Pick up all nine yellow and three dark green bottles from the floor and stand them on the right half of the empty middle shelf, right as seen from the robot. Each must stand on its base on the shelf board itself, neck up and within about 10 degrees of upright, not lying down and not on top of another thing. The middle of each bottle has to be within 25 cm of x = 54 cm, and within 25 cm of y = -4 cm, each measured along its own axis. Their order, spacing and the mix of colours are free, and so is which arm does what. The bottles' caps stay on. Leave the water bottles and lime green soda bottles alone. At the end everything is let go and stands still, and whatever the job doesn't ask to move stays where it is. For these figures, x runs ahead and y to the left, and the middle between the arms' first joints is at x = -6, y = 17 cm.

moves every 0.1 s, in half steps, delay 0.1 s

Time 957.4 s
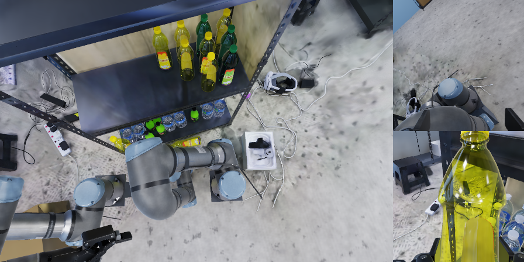C575 R416763295422546542548500588066 L464637210577564507470545416087

R538272553527524543490
R547276559527524543490
R563284570526526539490
R576292578526528539490
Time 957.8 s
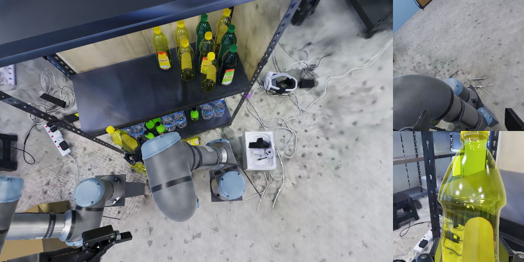C575 R419736301420526554556500583066 L464637210577564507470545416087

R594308593525530535490
R608322604525532533490
R626348619526534529490
R638368631524536524490
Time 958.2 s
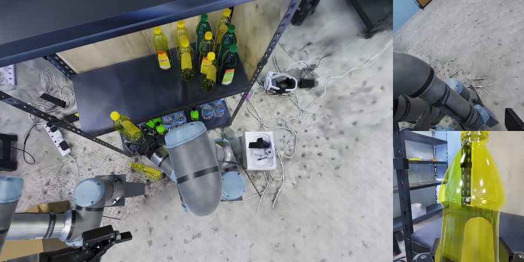C575 R429713311425508565565500576066 L464637210577564507470545416087

R653400640523540520490
R662424643519544518490
R674452643516550513490
R683474641513554508490
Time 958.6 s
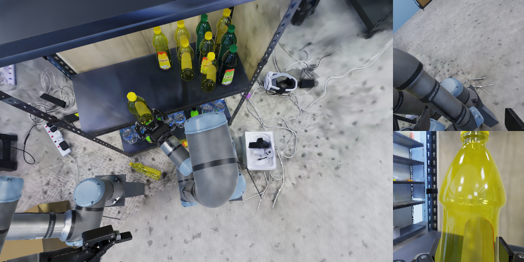C575 R446700327436495577577499564066 L464637210577564507470545416087

R678500636507560505490
R670520631504562501490
R626530629500554500490
R584534628498544500490
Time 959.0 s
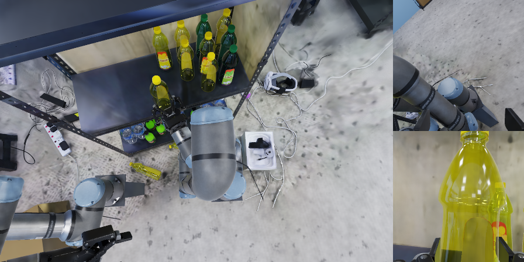C575 R467699344456491589590499544066 L464637210577564507470545416087

R539528616498528500490
R506520605498514502490
R495512574500506502490
R494506550
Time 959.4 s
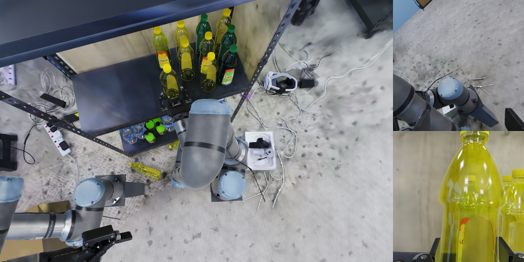C575 R474702358469492595595499531066 L464637210577564507470545416087

R497502528
R498500514
R499498506
hold
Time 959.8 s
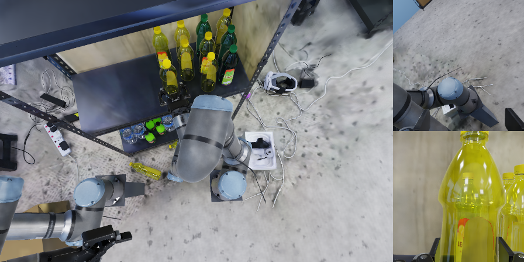C575 R473703363470491595595499530066 L464637210577564507470545416087

hold
hold
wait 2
R498500512497500495490
R494500525493500491490
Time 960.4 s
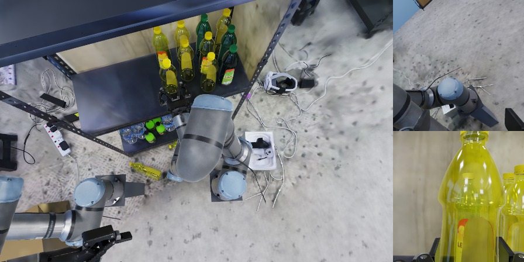C575 R473703363470491595595499530067 L464637210577564507470545416087

R489504543490500488490
R484508556488502486490
R481512562488502488490
R481514564490502490490
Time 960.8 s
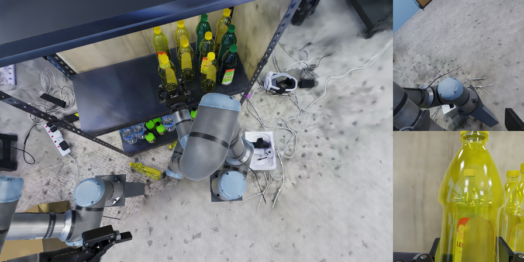C575 R472703367469496595595496530067 L464637210577564507470545416087

R483516562493500493490
R484518560495500495490
R485520554
R485520550
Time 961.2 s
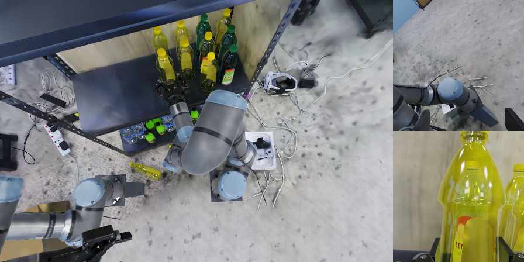C575 R469705375470500595595494530067 L464637210577564507470545416087

R486520544500500500490
R487520538
R490520533
R491520527504500503490
